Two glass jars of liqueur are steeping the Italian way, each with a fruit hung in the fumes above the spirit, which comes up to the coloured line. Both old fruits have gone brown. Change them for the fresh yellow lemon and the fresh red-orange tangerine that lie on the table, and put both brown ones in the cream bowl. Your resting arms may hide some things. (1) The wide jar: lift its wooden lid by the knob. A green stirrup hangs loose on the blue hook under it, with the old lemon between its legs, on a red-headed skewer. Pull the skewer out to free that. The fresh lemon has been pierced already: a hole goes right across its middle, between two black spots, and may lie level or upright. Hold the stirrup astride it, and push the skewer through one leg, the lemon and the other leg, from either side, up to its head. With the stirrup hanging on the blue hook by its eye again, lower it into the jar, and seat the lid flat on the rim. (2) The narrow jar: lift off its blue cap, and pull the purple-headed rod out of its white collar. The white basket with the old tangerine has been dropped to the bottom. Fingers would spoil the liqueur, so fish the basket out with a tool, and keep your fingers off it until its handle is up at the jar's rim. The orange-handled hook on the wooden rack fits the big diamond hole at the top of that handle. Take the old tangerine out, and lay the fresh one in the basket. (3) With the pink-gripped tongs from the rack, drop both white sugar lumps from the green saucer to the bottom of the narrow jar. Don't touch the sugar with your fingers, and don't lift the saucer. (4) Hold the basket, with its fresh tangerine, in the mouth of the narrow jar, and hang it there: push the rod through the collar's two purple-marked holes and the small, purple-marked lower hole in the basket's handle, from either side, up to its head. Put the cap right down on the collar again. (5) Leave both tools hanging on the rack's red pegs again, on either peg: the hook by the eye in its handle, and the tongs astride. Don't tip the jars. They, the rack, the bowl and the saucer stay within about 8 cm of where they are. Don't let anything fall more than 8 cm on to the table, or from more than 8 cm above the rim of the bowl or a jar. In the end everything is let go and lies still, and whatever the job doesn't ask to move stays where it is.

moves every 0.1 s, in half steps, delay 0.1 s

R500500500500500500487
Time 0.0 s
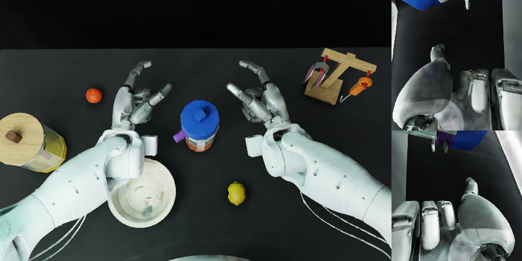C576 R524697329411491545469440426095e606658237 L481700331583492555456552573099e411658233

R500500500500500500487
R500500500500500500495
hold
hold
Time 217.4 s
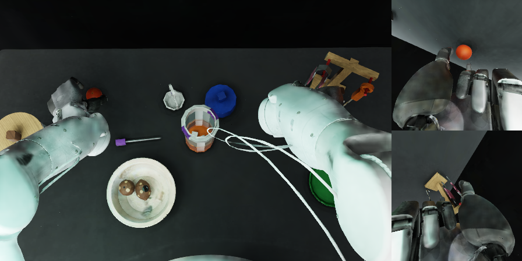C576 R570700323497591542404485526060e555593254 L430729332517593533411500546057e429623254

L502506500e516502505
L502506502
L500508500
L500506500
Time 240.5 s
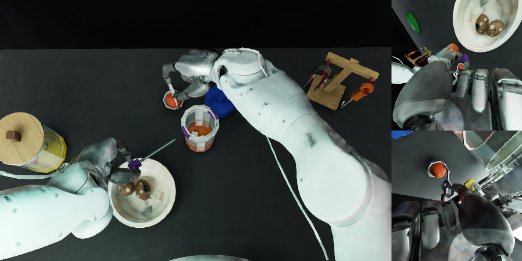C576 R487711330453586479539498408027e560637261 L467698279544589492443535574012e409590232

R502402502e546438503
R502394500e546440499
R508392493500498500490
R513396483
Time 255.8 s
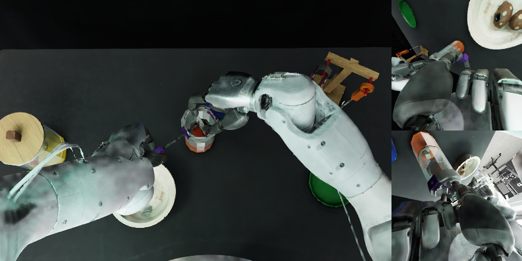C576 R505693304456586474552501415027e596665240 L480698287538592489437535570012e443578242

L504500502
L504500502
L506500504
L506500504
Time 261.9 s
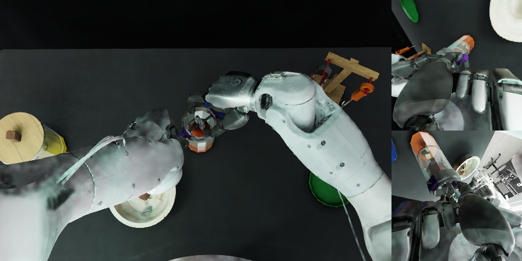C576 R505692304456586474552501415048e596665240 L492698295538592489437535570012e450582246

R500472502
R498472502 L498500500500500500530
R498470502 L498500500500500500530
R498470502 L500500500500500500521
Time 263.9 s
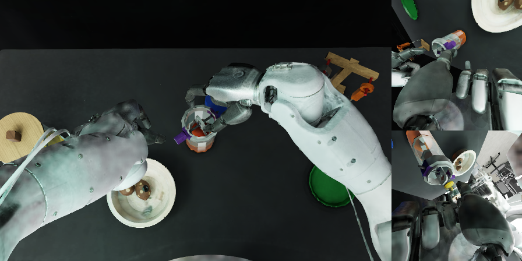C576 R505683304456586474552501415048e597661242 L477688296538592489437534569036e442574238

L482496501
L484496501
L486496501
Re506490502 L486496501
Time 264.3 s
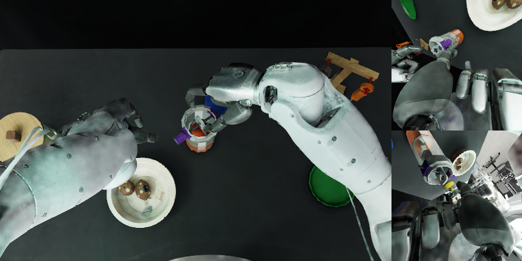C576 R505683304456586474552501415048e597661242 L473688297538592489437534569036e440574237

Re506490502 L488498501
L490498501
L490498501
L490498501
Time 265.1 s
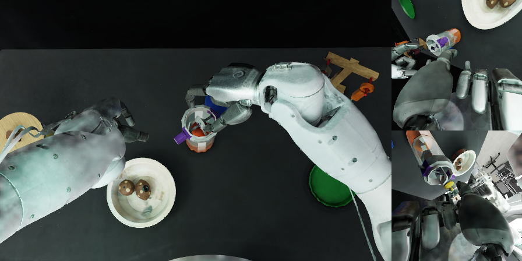C576 R505683304456586474552501415048e598660242 L469687297538592489437534569036e438573235

L494498502
L494498500
L494498500
L494498500
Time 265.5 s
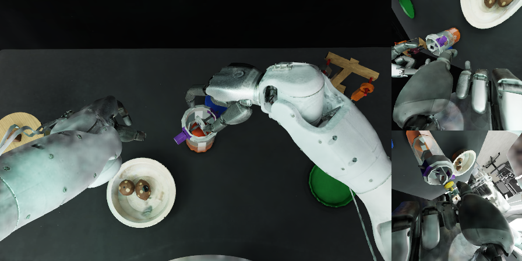C576 R505683304456586474552501415048e598660242 L467686297538592489437534569036e438573235

L494498502
L494498502
L492498499
L494500500
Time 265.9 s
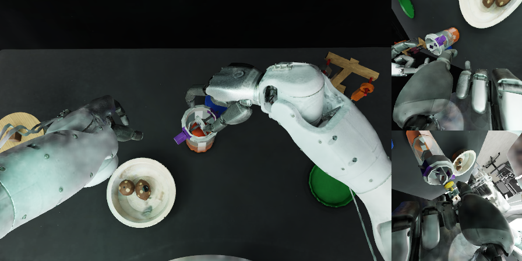C576 R505683304456586474552501415048e598660242 L466686298538592489437534569036e437573235

hold
hold
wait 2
R500466500
R500432500
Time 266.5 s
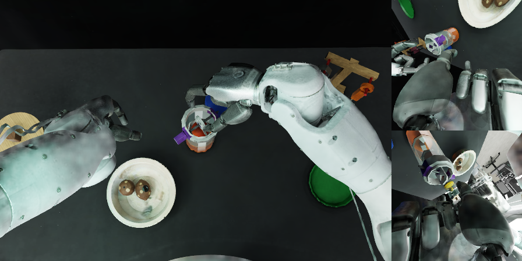C576 R505681304456586474552501415048e598659242 L465686298538592489437534569036e437572234

R500420500
R498422500
R498422500500500500495
R500422498500500500495e505454518
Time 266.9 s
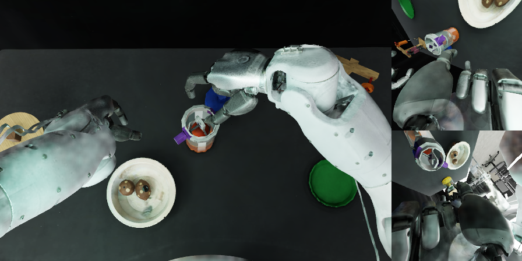C576 R505665304456586474552501414048e598655245 L466686298538592489437534569036e437572234

R500422498e509446519
R502422502
R500456502
R498488500
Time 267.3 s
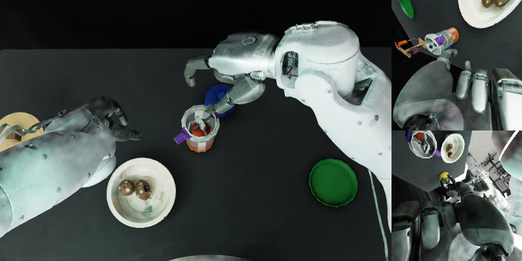C576 R505650304456586474552501414045e598647249 L466686298538592489437534569036e437572234

hold
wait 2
R499516512500502500500e498504500
R499558544500510498500e490512501
R505618578500518494500e482522503
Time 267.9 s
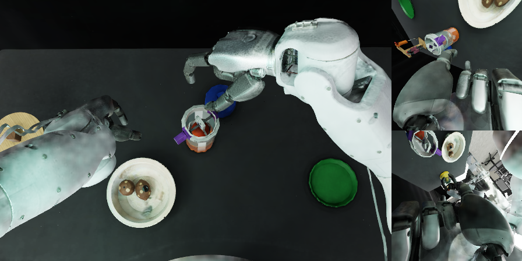C576 R505652307455586476550501413045e597647249 L466686298538592489437534569036e437572234

R514668593503522486500e474530502
R531700586507520478500e470534502
R544708565510512473500e470536500
R552694541510504471500e470532498
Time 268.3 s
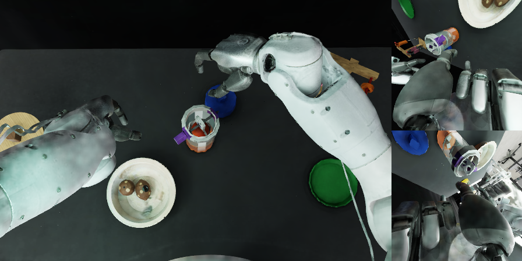C576 R510689326464592486537500407045e592653250 L466686298538592489437534569036e437572234

R547656519510498475500e476526498
R532594506505496484500e486516497
R512534501502498494500e494506500
R502506500
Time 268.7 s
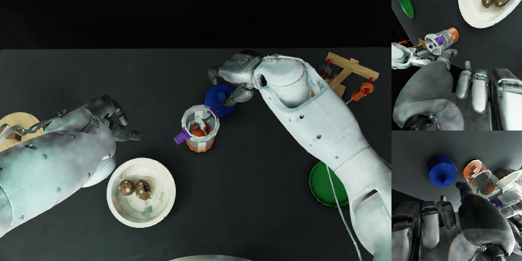C576 R518716330478597491537499407045e588658249 L466686298538592489437534569036e437572234

hold
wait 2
R500508500
R500514500
R500520498
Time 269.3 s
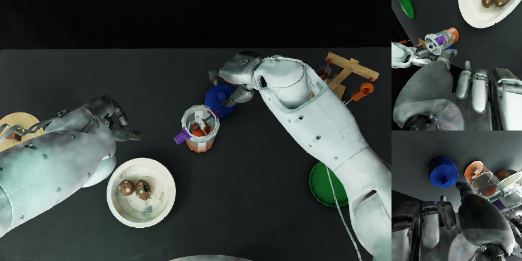C576 R519717330478597491537500407045e587658249 L466686298538592489437534569036e437572234

R500526498498498500500
R498516500
R498516500
R500524500
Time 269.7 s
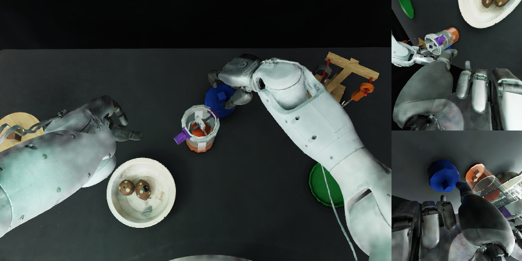C576 R519721330478597490537499407045e586659249 L466686298538592489437534569036e437572234

R500518498
R498510498
R498512500
R500510500
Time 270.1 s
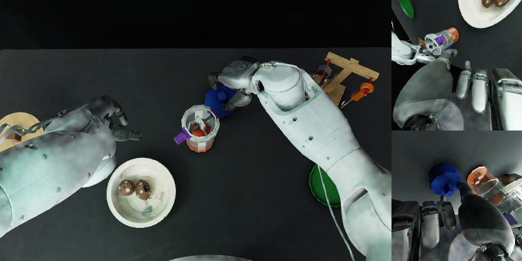C576 R519725330478597490537499407045e584660249 L466686298538592489437534569036e437572234

hold
R498500500500498500460
R498500500500498500460
R500500500500500500486
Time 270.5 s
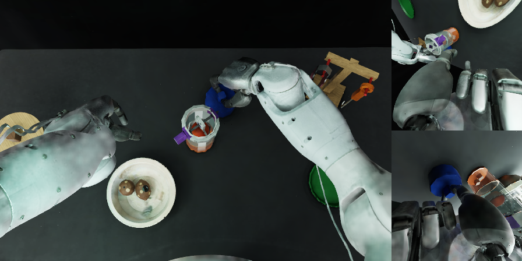C576 R519726330478597490538499407016e584660249 L466686298538592489437534569036e437572234

R500500498500500500487
R500500500500500500487
R500500500500500500487
hold
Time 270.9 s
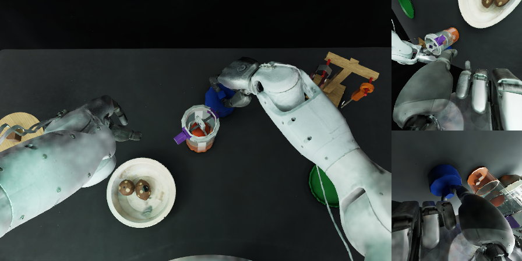C576 R519725330478597490538499407016e584660249 L465686298538592489437534569036e437572234

hold
R500486500
R500472500
R500446502
R500428502
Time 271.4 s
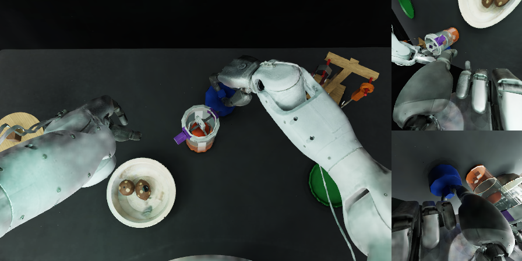C576 R518721329479597490538499408016e586659249 L465686298538592489437534569036e437572234

R502412502
R502404500
R502400502
R500400502
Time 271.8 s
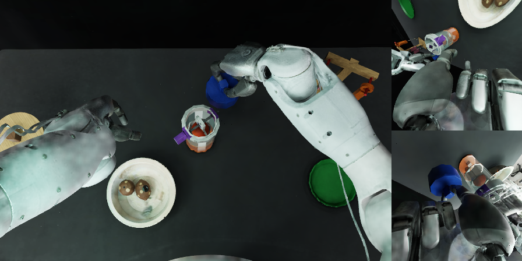C576 R519703329479597490538499408016e591653250 L465686298538592489437534569036e437572234

R498402500
R496402496
R489408479500494500490
R482416465500490500490
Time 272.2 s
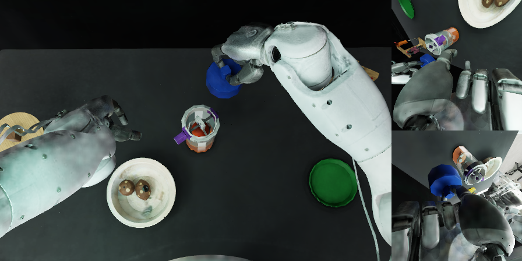C576 R518682328479597490539499408016e593647251 L465686298538592489437534569036e437572234

R484442471502494500490
R487464481502496500490
R495484490e508482501
R498494498e506484500
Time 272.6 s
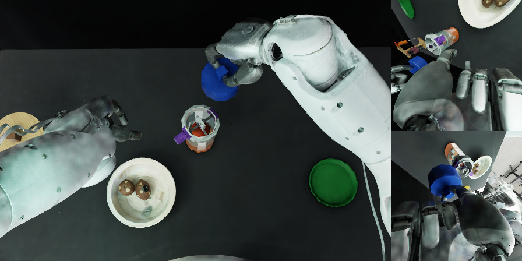C576 R515671323479597489543499410016e595644252 L465686298538592489437534569036e437572234

hold
hold
hold
R493498490500498502490e504500498
R476502464504494504490e512502493
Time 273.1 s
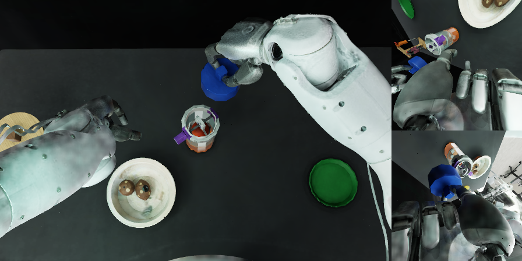C576 R514671322479597489543499410016e596642252 L465686298538592489437534569036e437572234

R462508435506488504490e523504485
R457514417502486504490e525504484
R461514419500488506490e523502485
R475510444500492504490e515502489
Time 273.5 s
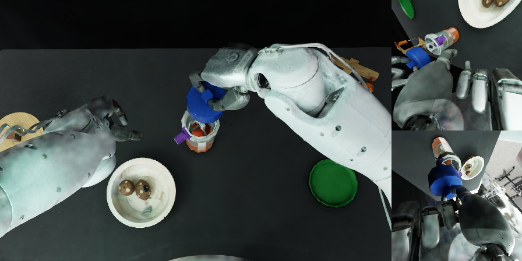C576 R506672308476597489551503414016e599643249 L465686298538592489437534569036e437572234

R491504477e506500496
R498500496
hold
hold
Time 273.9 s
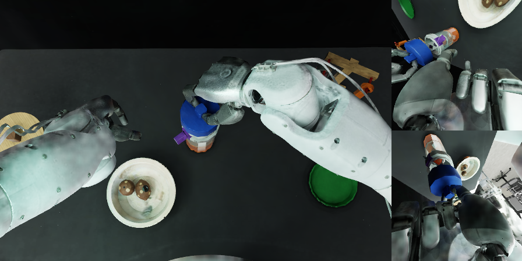C576 R504673304476596488553503415016e601643248 L465686298538592489437534569036e437572234

hold
R502506500
R502512500
R502514498
R500514500
R500512500
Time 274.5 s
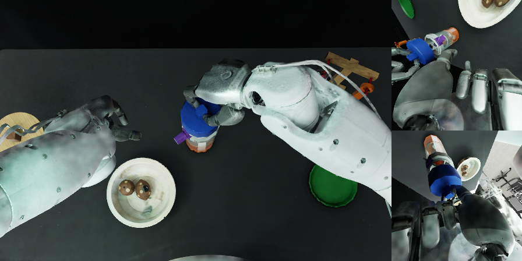C576 R505675304476596489553503415016e601643248 L465686298538592489437534569036e437572234

R500510500
R500508500
R500508500
R500508500
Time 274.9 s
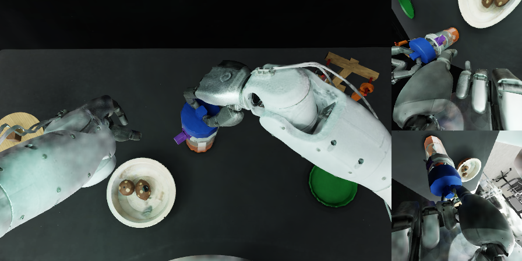C576 R505677304476596489553503415016e601644247 L465686298538592489437534569036e437572234

R500508500
R500508500
R500508498
R500508498
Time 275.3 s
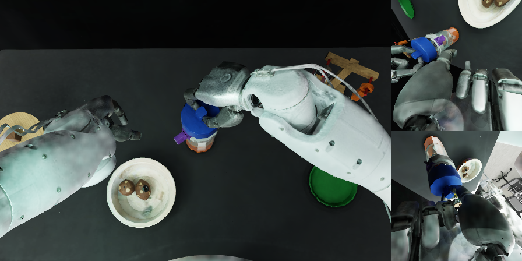C576 R504679303476596489553503415016e601645247 L465686298538592489437534569036e437572234

R502508500
R502508500
R500508500
R500508500
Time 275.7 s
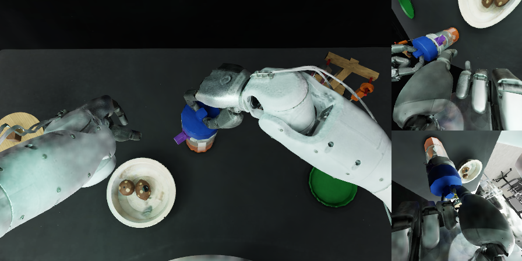C576 R505680303476596489553503415016e602645247 L465686298538592489437534569036e437572234

R500508500
R500504500
hold
hold
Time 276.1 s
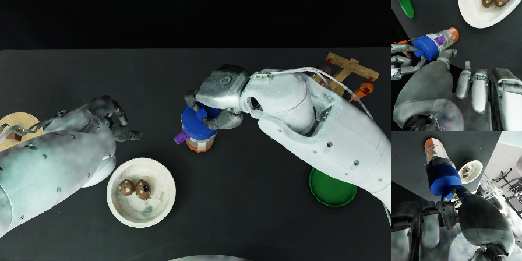C576 R505681303476596489553503415016e602645247 L465686298538592489437534569036e437572234

hold
R500504500502502500490
R498506500
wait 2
R500504502
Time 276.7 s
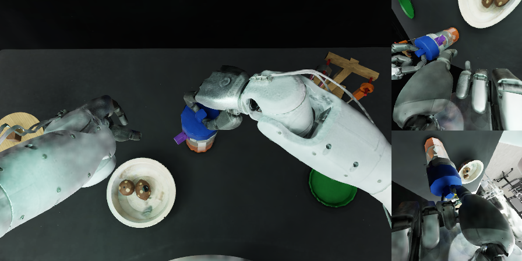C576 R504682303475596489552504415016e602646247 L465686298538592489437534569036e437572234

R500506502
R500506500
R500506498
R500508498
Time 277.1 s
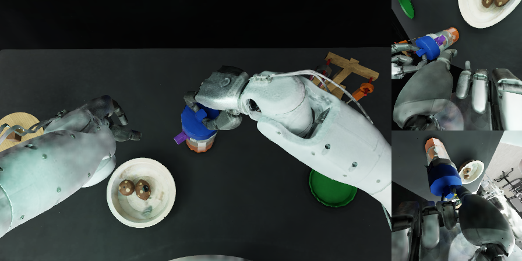C576 R504683304475596490552504415016e602646247 L465686298538592489437534569036e437572234

R500508500
R500508500
R500506500
R500506500
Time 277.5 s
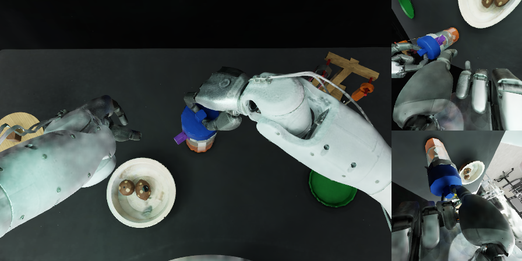C576 R504684304475596490552504415016e602647247 L465686298538592489437534569036e437572234

R500500500
hold
hold
hold
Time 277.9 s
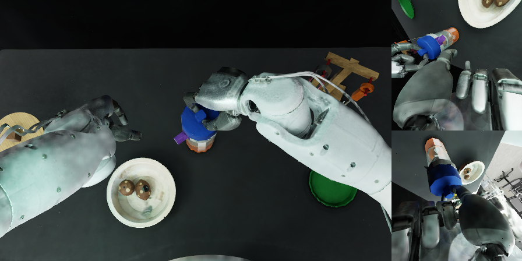C576 R504684304475596490552504415016e601647247 L465686298538592489437534569036e437572234

hold
R500502500500500500533
R500502500500500500533
R500500500500500500523
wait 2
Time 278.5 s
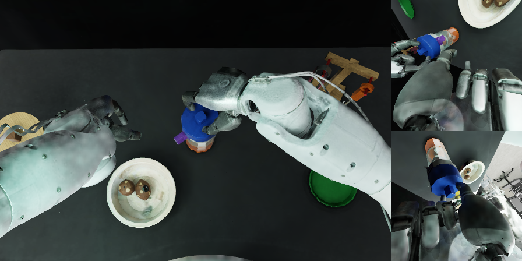C576 R504684304475596490552504415043e601646247 L465686298538592489437534569036e437572234

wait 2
R500470500
R500440500
R500428502
R500430500
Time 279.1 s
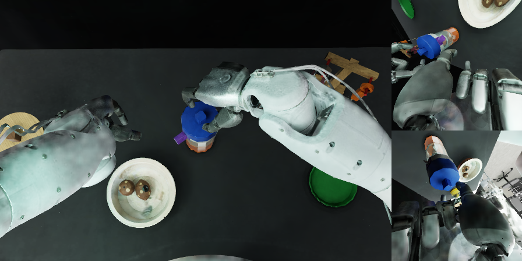C576 R504676304475596489552504415043e601644247 L465686298538592489437534569036e437572234

R500460500
R498488500
hold
hold
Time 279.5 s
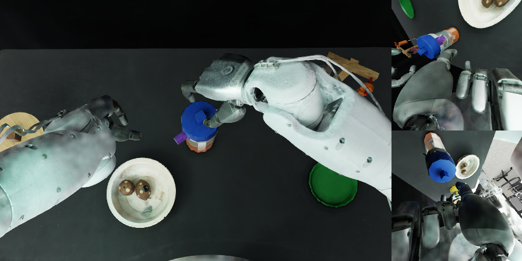C576 R504670304475596490552504415043e601642248 L465686298538592489437534569036e437572234

hold
hold
hold
hold
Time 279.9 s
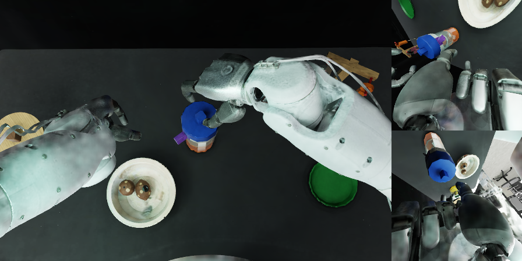C576 R504669304475596490552504415043e601642248 L465686298538592489437534569036e437572234

hold
hold
hold
hold
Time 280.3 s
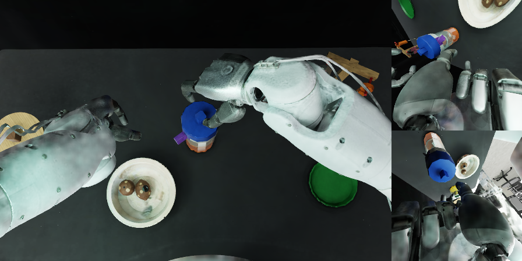C576 R504669304475596490552504415043e601642248 L465686298538592489437534569036e437572234

hold
hold
hold
hold
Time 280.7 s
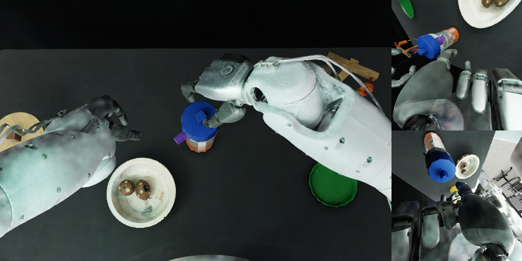C576 R504669304475596490552504415043e601642248 L465686298538592489437534569036e437572234

done
